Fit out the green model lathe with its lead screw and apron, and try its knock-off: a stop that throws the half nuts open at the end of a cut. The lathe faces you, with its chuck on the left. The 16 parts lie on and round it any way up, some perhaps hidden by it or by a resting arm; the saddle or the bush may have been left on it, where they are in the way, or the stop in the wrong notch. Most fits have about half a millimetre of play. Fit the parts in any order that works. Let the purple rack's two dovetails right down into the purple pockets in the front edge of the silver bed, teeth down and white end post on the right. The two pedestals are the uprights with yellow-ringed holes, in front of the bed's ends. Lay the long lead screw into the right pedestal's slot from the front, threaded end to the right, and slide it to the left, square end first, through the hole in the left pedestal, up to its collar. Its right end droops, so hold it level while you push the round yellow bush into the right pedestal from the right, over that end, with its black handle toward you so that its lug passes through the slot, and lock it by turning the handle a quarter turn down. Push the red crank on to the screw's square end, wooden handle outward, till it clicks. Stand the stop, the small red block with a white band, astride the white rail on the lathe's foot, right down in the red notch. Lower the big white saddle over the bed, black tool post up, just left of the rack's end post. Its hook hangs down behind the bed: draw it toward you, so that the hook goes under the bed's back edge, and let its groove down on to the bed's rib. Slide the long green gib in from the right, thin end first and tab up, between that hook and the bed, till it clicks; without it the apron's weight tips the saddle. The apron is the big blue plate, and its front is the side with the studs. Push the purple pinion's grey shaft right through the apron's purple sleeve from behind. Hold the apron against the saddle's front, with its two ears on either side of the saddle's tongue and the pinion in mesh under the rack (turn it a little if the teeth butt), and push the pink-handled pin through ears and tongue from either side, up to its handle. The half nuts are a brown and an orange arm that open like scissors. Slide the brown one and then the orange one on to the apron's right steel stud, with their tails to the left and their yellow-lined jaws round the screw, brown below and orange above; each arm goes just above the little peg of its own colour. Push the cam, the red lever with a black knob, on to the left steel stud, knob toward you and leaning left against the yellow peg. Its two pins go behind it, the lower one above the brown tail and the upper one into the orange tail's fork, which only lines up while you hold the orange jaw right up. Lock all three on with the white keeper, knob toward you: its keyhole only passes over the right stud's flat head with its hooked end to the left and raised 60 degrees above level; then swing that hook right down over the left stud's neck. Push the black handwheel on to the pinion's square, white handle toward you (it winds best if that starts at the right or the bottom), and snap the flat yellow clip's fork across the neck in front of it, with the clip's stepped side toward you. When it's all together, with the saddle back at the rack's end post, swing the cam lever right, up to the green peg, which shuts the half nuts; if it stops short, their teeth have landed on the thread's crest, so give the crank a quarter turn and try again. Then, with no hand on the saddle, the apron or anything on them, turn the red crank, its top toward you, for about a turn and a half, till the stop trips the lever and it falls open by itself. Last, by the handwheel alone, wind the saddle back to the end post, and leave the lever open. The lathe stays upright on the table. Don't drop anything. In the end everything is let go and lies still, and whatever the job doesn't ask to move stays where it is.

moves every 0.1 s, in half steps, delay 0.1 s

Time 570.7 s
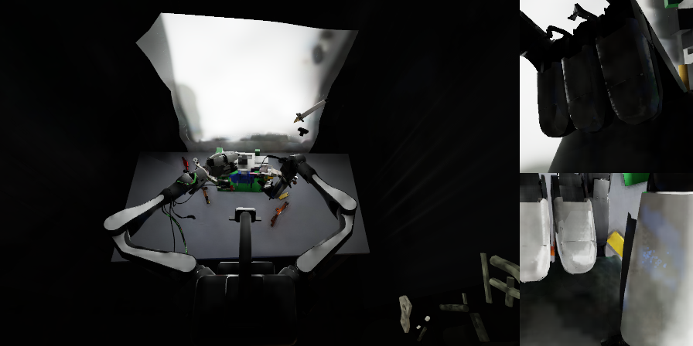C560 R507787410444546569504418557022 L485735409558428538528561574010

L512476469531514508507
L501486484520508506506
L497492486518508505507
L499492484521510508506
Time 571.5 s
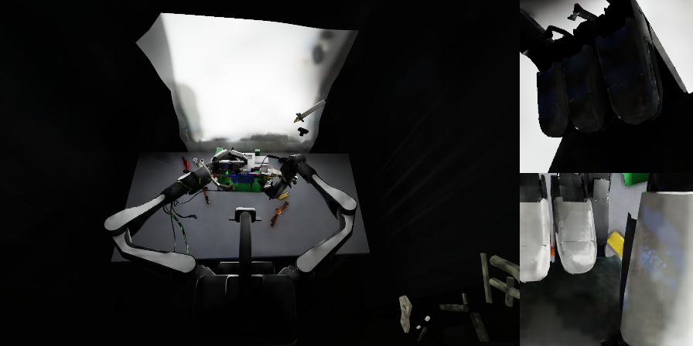C560 R507787410444546569504418557022 L492730398568427503538539584015

L492500497508502503505
L492502497510502505500
L492502497510502505500
L490502501506500504500
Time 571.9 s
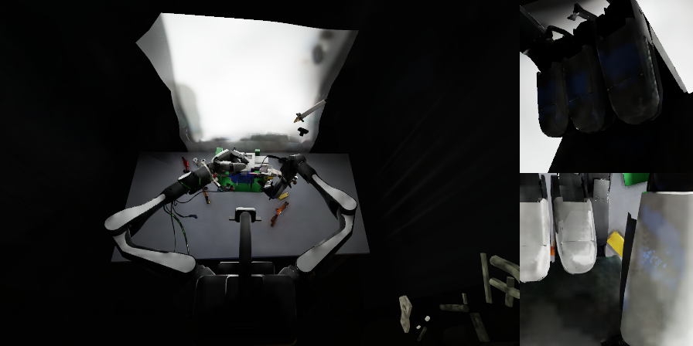C560 R507787410444546569504418557022 L493730395569428496541535584016

L487502507
L485502511
L485504511
L485504511
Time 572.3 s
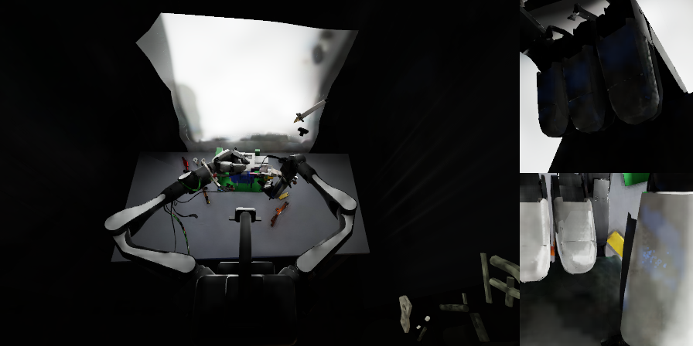C560 R507787410444546569504418557022 L493730395570429494542534584016

L485504511
L489504509
L492502505
L496502502
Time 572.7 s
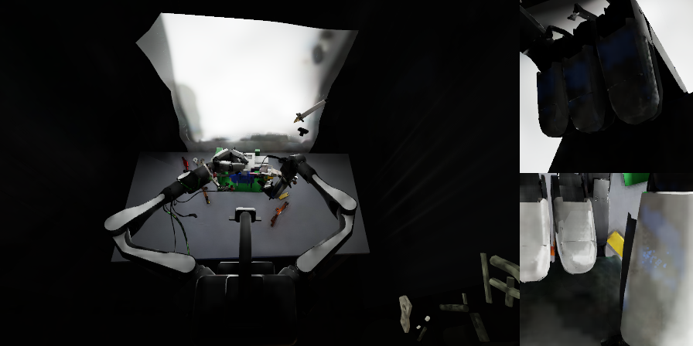C560 R507787410444546569504418557022 L492730396570429495540534585016

hold
hold
hold
L507502483514510505506
L517504465525520510506
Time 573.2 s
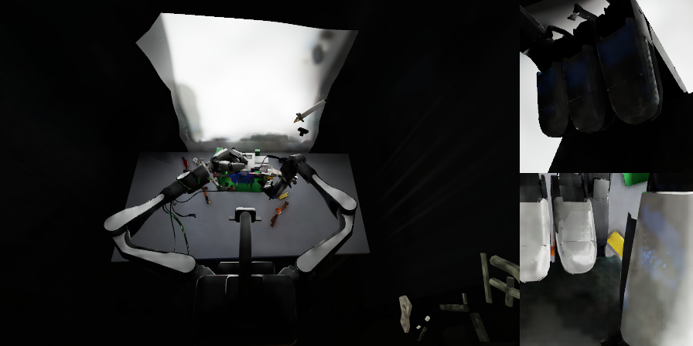C560 R507787410444546569504418557022 L492730395571430492541532585017

L519508457529524510507
L519512457529524510506
L517516459529524512508
L515520461529524514507
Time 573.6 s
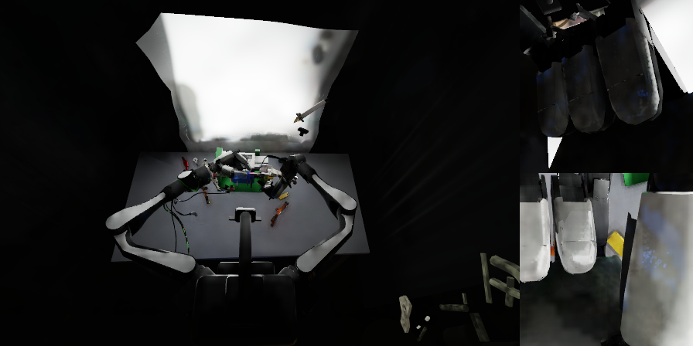C560 R507787410444546569504418557022 L495734386574442467552519583020

L511526463529524514508
L509530465529526514507
L506534470527526516508
L504538472527526516507
